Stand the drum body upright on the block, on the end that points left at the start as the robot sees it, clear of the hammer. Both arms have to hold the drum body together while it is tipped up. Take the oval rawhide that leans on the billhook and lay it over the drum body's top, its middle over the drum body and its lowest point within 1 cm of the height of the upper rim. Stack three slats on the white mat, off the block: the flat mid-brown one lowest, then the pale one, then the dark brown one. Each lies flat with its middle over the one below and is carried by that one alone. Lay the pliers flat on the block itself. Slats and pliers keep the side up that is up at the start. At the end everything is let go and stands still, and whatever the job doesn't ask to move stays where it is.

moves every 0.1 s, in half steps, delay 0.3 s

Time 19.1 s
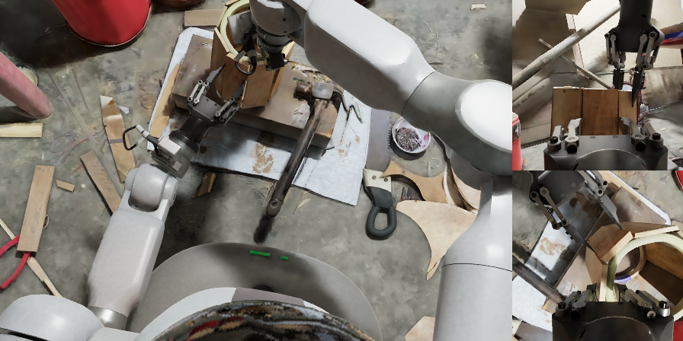C576 R504738366495599515469484594025e571643293 L488741363553502585585503447052e428715214

R494496501506496497490 L496504501503496493490e461494520
R496496499504496497490 L498504500503496495490
R498498498505496493490 L500506500505494493490
R498498498503496495490 L500504500505496493490e483498516
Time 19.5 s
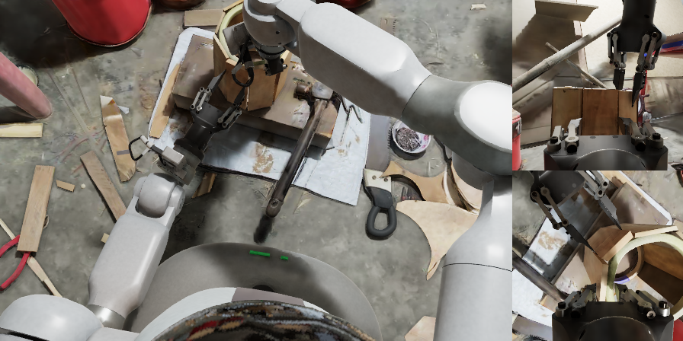C576 R504739365498598518465482592026e571643293 L488743362551497586586499449052e425714215

R494496499504496497490 L496502503503496495490e469496520
R494492501 L494498503
R496494499 L496498503
R494492501 L494496503
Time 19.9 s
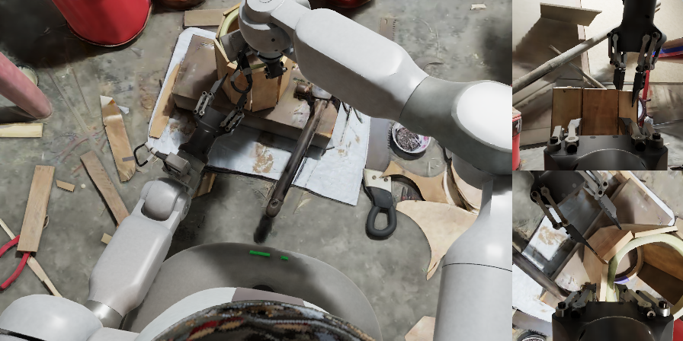C576 R505740365501598520462481591026e571643293 L489745361549493587587497451052e423714217

R492492502 L494496503
R492492502 L494496503
R494494501 L494496503
R494496499 L494498503
R496496499 L496498503
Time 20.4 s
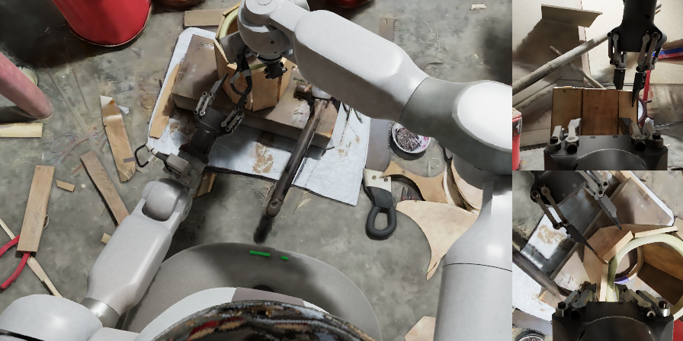C576 R505740365502598521462481590026e571643293 L489745361548493587587497451052e421714219

R496498499 L496500503
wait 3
R499502496 L498502498
R499504496 L499504496
R501506494 L501508496498500498490
R502510491 L501510494e479494506
R502510491 L501510494e473494509
R503510493 L503510495
R504508497 L504508497
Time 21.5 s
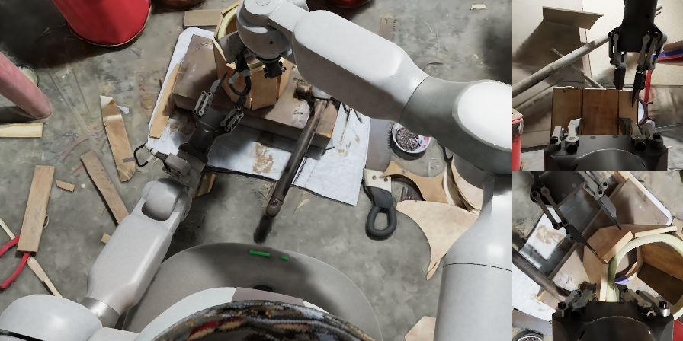C576 R504740365501598522462480590026e571643293 L489744361548492587588496452052e420714219

R503508495 L504508497
R504506497498500498524 L504506499498500500519
R504504497495500497524 L502504500498500500519e485496507
R503504495496500499521 L504502497498500500517e485496507
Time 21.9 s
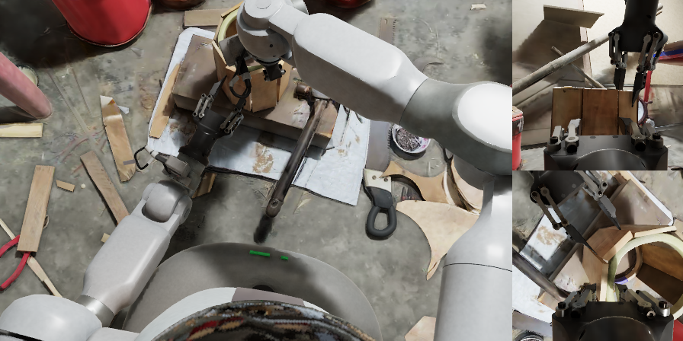C576 R504741364501598522462480590026e571643293 L489746360548492588588496452052e417713220

R497508493496498501507e498514498 L515498493500504502506
R496506491e498514498 L513498493
R499502494 L506502497
L504502497
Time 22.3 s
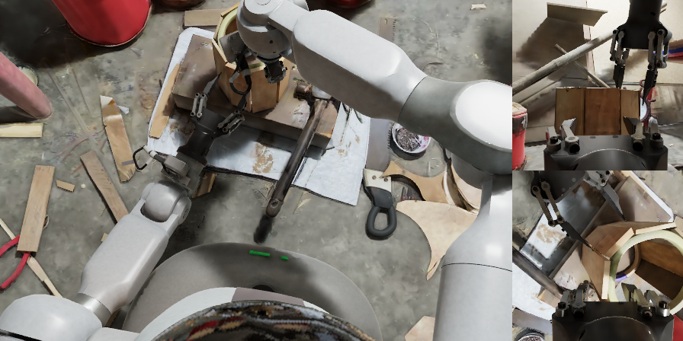C576 R505741365502598521462481590048e570643293 L488746361547493588588495453069e416713221

hold
hold
hold
hold
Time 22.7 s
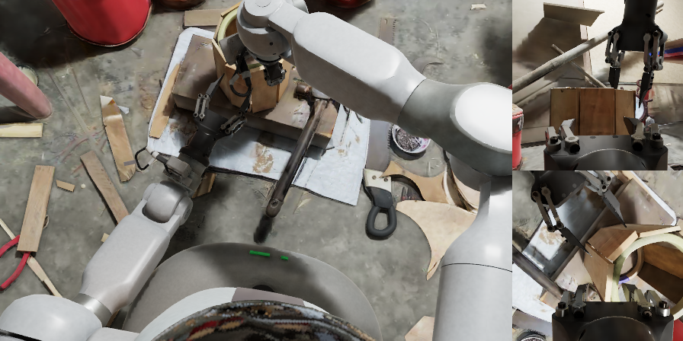C576 R504742364502598520461482591049e570644293 L489746360547493588588496452069e416713221

hold
R500488498 L494500491
R499476496 L490500481
R498452490 L481502465493504505500
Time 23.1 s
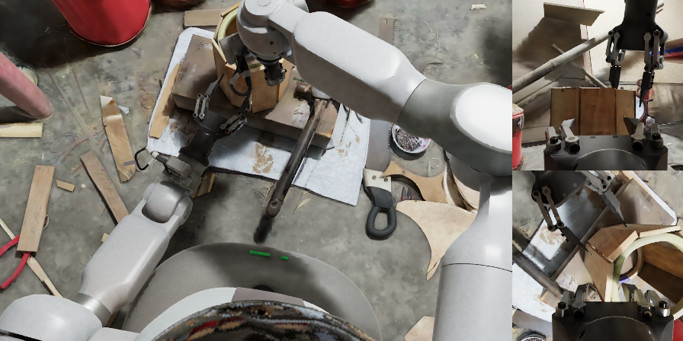C576 R504741364502598520461482591049e571644293 L489747360547493588588496452069e415712221

R501436484 L475502456488506511500
R500448488 L479494467491506508500
R525486483502498512500 L487490476489506508500
R550514472504498520500 L486494478486508513500
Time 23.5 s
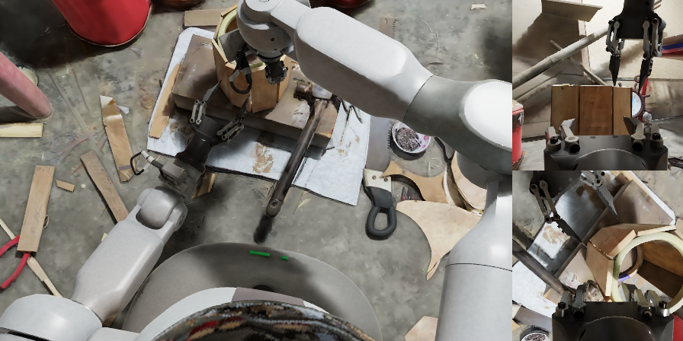C576 R505735362502598520462483591049e573642292 L487747355549498587587496451069e411710218

R573522468504500522500 L485490476486510513500
R541510478503498514500 L493490485493506507500
R539514480501498514494 L488492488491504508500
R543520478504496520494 L480502481484504511500
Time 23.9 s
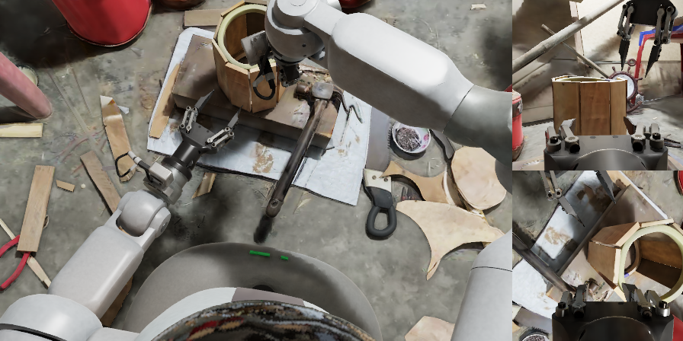C576 R511733359493597522462477590049e585641287 L483747350553511584584498446069e402705214

R568534471502500520495 L474496483484506513500
R547520479501502514500 L485494487491504508500
R543518481503500514495 L478498490491502508500
R544520477506496519500 L467508488484502511500
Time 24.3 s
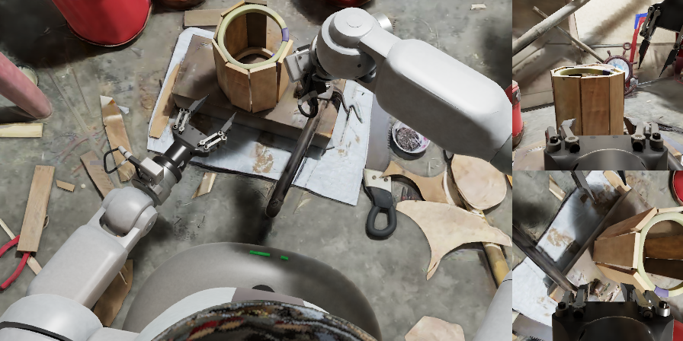C576 R520737355481595524463470588044e601646278 L480747347555523580582499443069e395700213

R566532471502500520500 L458504492482500514500
R549520480501502514500 L475498495489500508500
R546518483503502514500 L470502494489500508500
R547522479505498517500 L456512492484498511500
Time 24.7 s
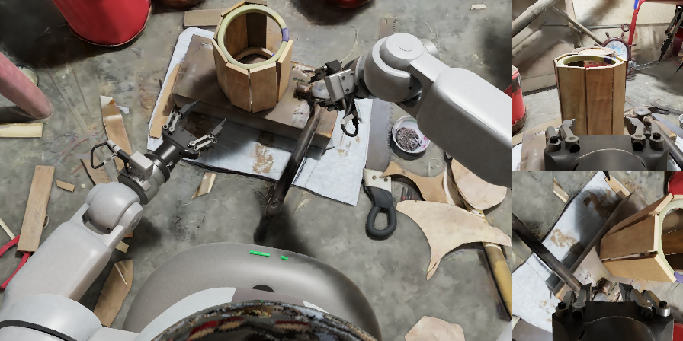C576 R530741350468591525466464587040e612651266 L475748345554535576582499442069e389695213

R566534473503500518500 L448510496484498513500
R550522482502502512500e525518448 L467504498489498508500
R550522484504504511493e523516449 L469506498489498508500
R550522482507504515493 L462510493486498511500
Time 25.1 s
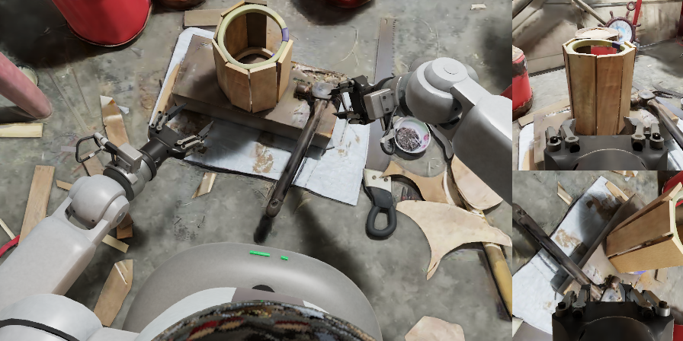C576 R539746346457586527469458586040e620653254 L467750343551547572582499443069e384691214

R571534476505508513495 L453508497486498513500
R550524482502506510500 L469504500491498508500
R546524483503506507500 L480502500495498505500
R548526483508508509500 L483504497493498503500
